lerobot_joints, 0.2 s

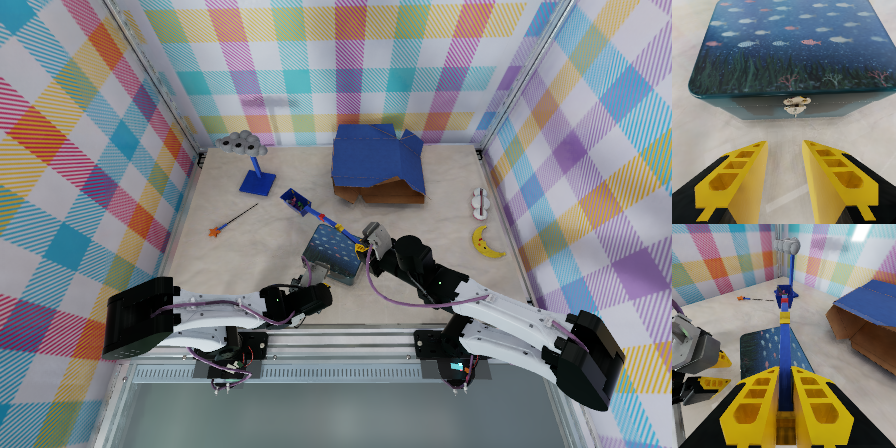R joints 49 56 26 8 1 -2, 226 -58 166, 62 68 -39, 74 -67 3, 11. L joints -73 75 26 -8 -32 -38, 163 67 42, 64 -28 -71, -42 -91 -2, 35. Camera -109 0 850, 51 1 -86, 0 -100 -2
{"right_j1.pos": 49.0, "right_j2.pos": 56.3, "right_j3.pos": 25.6, "right_j4.pos": 7.9, "right_j5.pos": 0.7, "right_j6.pos": -1.6, "right_grip.pos": 11, "left_j1.pos": -72.7, "left_j2.pos": 75.5, "left_j3.pos": 26.5, "left_j4.pos": -8.4, "left_j5.pos": -32.3, "left_j6.pos": -38.2, "left_grip.pos": 37}

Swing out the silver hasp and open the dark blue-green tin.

{"right_j1.pos": 49.0, "right_j2.pos": 56.3, "right_j3.pos": 25.6, "right_j4.pos": 7.9, "right_j5.pos": 0.7, "right_j6.pos": -1.6, "right_grip.pos": 0, "left_j1.pos": -72.1, "left_j2.pos": 79.1, "left_j3.pos": 29.9, "left_j4.pos": -7.1, "left_j5.pos": -32.7, "left_j6.pos": -38.5, "left_grip.pos": 37}
